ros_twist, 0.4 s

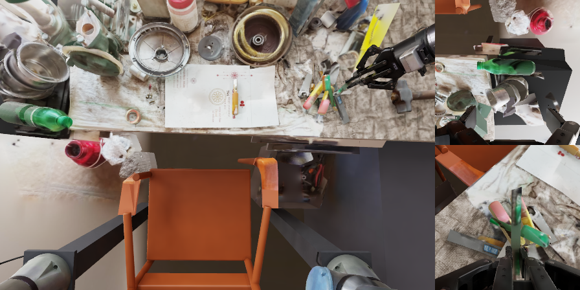R 612 -468 85, -11 40 -91, 80 58 16, 12. L 371 538 410, 46 1 -89, 1 100 2, 87. Camera 374 -61 625, 8 0 -100, 0 -100 0

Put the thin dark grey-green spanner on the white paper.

right_twist: {linear: {x: 0.001, y: 0.004, z: 0.094}, angular: {x: 0.00, y: 0.00, z: 0.00}}
right_gripper: {position: 0.000}
left_twist: {linear: {x: 0.000, y: 0.000, z: 0.000}, angular: {x: 0.00, y: 0.00, z: 0.00}}
left_gripper: {position: 0.087}
